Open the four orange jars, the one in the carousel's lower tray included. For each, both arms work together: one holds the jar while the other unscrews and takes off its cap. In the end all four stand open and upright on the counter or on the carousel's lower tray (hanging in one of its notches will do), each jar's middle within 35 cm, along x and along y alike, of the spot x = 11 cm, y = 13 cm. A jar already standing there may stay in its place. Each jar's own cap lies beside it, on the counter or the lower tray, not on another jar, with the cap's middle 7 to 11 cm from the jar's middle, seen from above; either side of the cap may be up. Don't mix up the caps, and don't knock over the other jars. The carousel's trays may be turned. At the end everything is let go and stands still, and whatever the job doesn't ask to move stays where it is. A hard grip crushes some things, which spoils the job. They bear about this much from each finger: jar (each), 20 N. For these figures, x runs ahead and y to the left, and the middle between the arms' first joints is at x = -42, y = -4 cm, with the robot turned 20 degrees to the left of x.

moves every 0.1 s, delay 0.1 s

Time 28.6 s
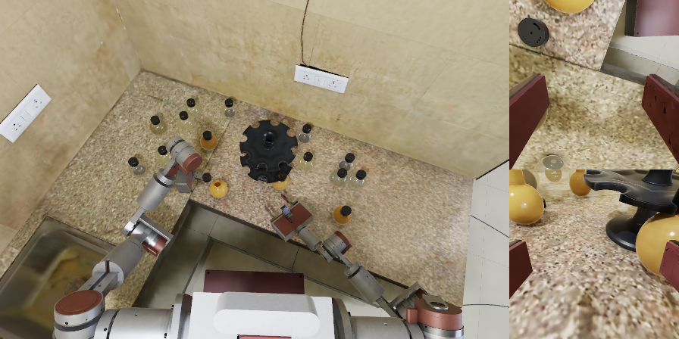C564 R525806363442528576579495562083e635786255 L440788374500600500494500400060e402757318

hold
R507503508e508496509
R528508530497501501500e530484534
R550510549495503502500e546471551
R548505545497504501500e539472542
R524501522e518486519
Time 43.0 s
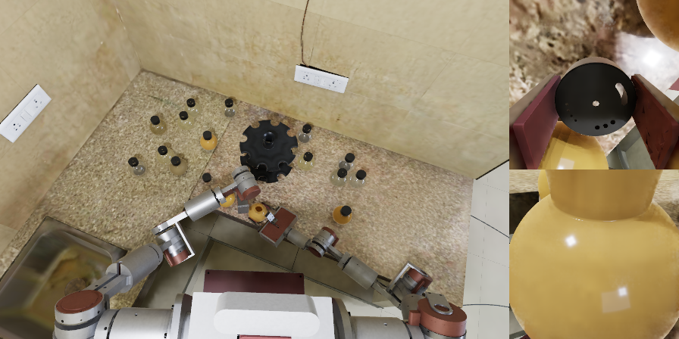C564 R506817355426532560563501578082e633784267 L490821365500600499514499401042e427757316

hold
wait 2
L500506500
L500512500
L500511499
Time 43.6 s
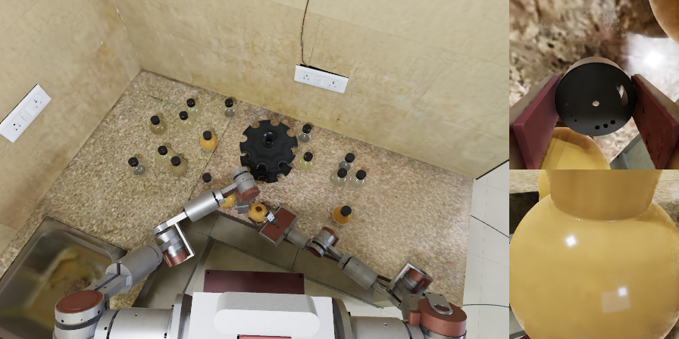C564 R506817355426532560563501578082e633784267 L490822365500600500514500401042e427758316

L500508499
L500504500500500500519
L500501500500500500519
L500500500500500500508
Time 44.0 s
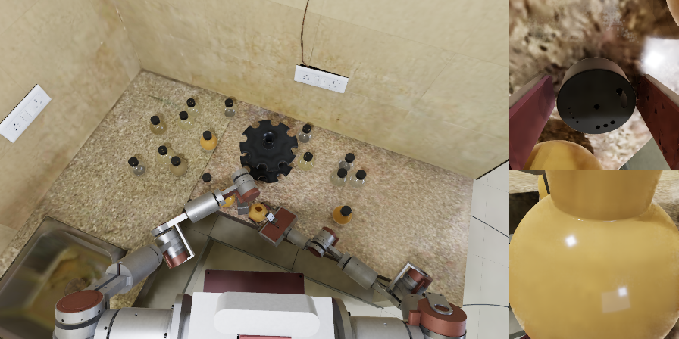C564 R506817355426532560563501578082e633784267 L491824365500600500514500401060e427758315

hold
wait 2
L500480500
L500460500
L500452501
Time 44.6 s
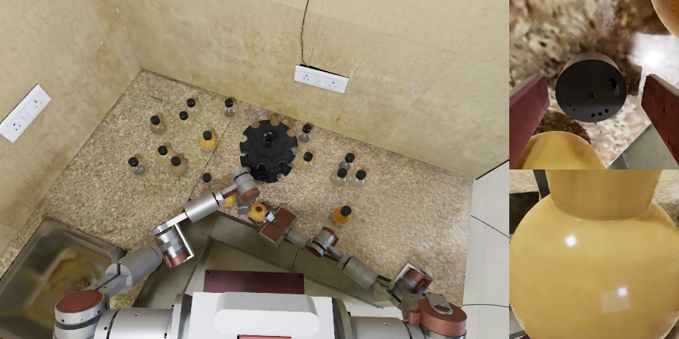C564 R506817355426532560563501578082e633784267 L490817365500600500514500401060e427757317

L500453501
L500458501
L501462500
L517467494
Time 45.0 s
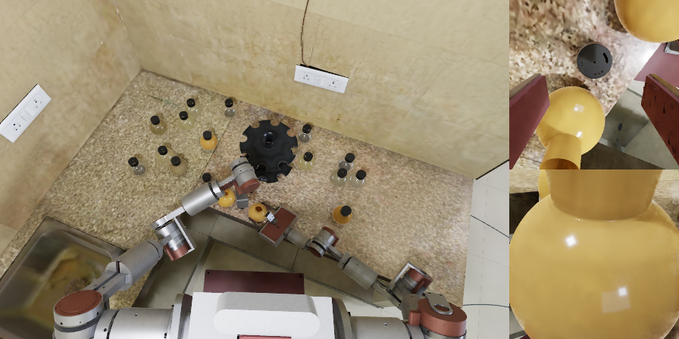C564 R506817355426532560563501578082e633784267 L490799365500600500514500401060e430750321

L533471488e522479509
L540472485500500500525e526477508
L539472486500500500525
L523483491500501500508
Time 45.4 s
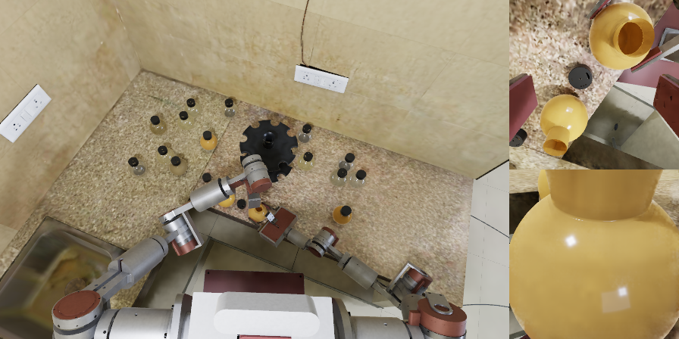C564 R506817355426532560563501578082e633784267 L505787359501600500515500401084e437744323

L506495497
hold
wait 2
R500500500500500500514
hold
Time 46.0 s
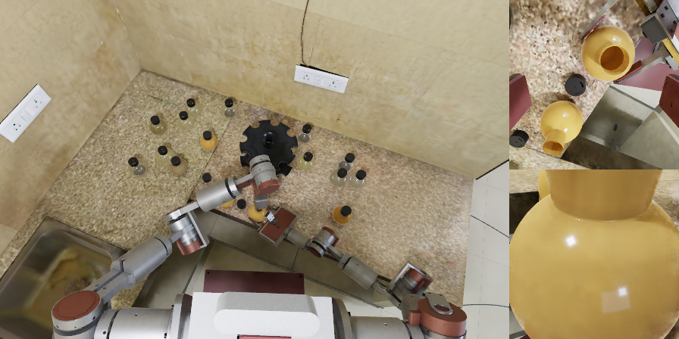C564 R506817355426532560563501578082e633784267 L507785358501600500514500401084e441741323

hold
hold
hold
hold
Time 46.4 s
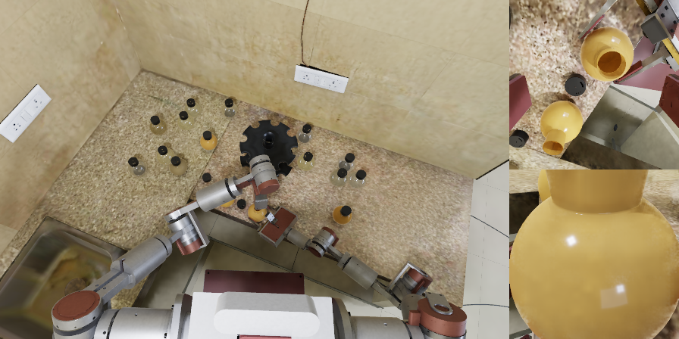C564 R506817355426532560563501578083e634784266 L507785358501600500514500401084e441741323

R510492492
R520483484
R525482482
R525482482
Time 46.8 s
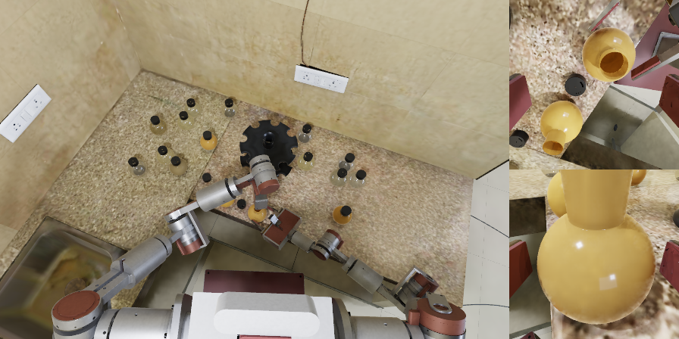C564 R512811350426531559563501578083e638783262 L507785358501600500514500401084e441741323

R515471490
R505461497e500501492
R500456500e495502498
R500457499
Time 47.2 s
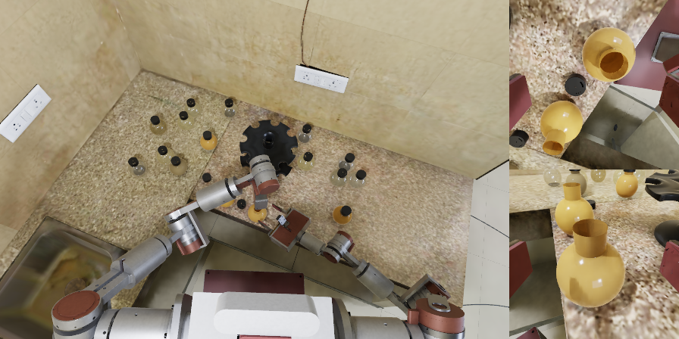C564 R516796347426532559563501578083e641783259 L507785358501600500514500401084e441741323

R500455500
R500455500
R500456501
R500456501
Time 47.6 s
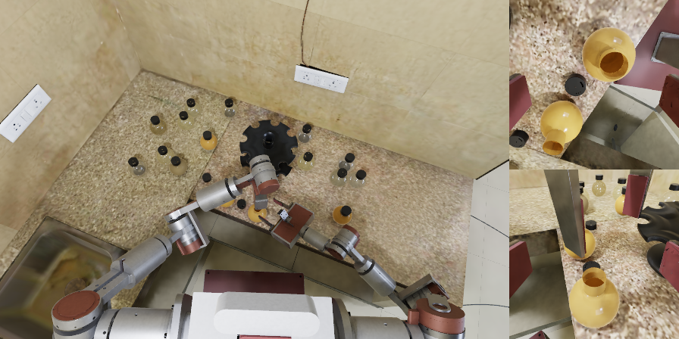C564 R516778347426532559563501578083e639783262 L507785358501600500514500401084e441741323

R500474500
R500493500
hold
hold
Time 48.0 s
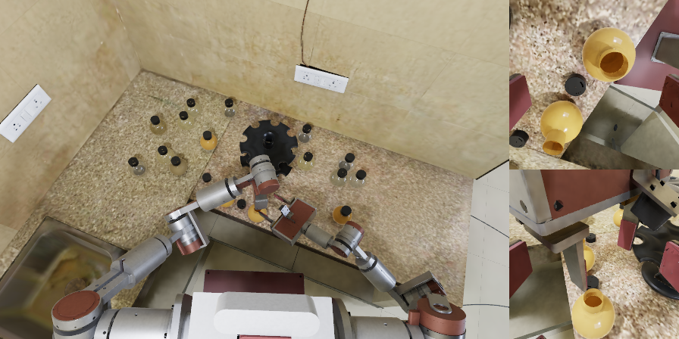C564 R516770347426531560563500578083e637782266 L507785358501600500514500401084e441741323

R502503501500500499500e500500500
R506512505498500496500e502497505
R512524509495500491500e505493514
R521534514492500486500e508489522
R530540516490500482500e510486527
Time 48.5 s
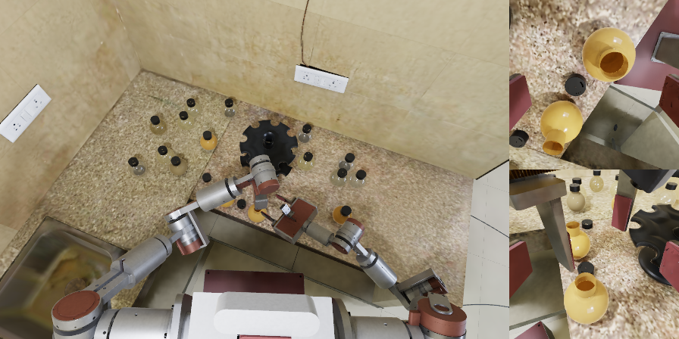C564 R521780350431544557563499578083e640779271 L507785358501600500514500401084e441741323

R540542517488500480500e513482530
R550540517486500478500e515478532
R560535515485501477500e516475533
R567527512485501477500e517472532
